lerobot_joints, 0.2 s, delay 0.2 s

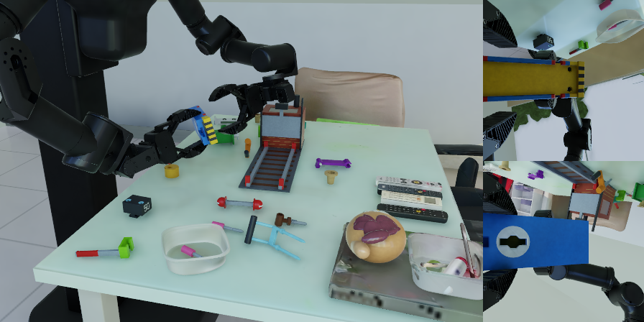R joints 5 -54 64 -100 80 12 -51, 223 -46 197, 49 86 17, -26 -4 96, 68. L joints -24 32 -38 -92 36 77 -80, 239 32 206, -50 -85 -17, -26 -4 96, 84. Camera 648 -1114 556, -26 89 -37, 96 28 0
{"right_j1.pos": 4.7, "right_j2.pos": -53.6, "right_j3.pos": 64.1, "right_j4.pos": -100.1, "right_j5.pos": 79.6, "right_j6.pos": 12.0, "right_j7.pos": -51.4, "right_grip.pos": 65, "left_j1.pos": -24.1, "left_j2.pos": 32.0, "left_j3.pos": -38.0, "left_j4.pos": -91.7, "left_j5.pos": 35.8, "left_j6.pos": 76.8, "left_j7.pos": -80.3, "left_grip.pos": 80}

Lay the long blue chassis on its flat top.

{"right_j1.pos": 4.5, "right_j2.pos": -53.8, "right_j3.pos": 63.9, "right_j4.pos": -100.3, "right_j5.pos": 79.5, "right_j6.pos": 11.8, "right_j7.pos": -51.3, "right_grip.pos": 26, "left_j1.pos": -24.3, "left_j2.pos": 32.2, "left_j3.pos": -38.2, "left_j4.pos": -91.6, "left_j5.pos": 36.3, "left_j6.pos": 76.6, "left_j7.pos": -79.9, "left_grip.pos": 80}
